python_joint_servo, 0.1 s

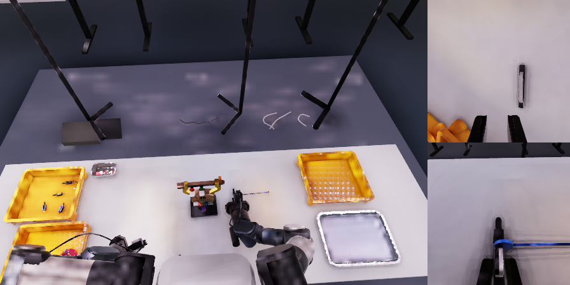R joints -45 -37 75 -78 43 52 29, 424 -156 14, 87 6 -50, 5 -100 -3, 8. L joints 5 105 -46 -141 -15 45 51, 184 369 129, 45 5 -89, -84 -31 -44, 17. Camera -98 -22 1317, 57 -2 -82, -5 -100 -1
right.servo_j([-0.791, -0.648, 1.308, -1.355, 0.743, 0.907, 0.506])
right.gripper.move(0.008)
left.servo_j([0.085, 1.829, -0.800, -2.454, -0.259, 0.791, 0.894])
left.gripper.move(0.017)

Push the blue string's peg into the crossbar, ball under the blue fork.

right.gripper.move(0.000)
left.servo_j([0.013, 1.891, -0.777, -2.336, 0.129, 0.575, 1.104])
left.gripper.move(0.022)
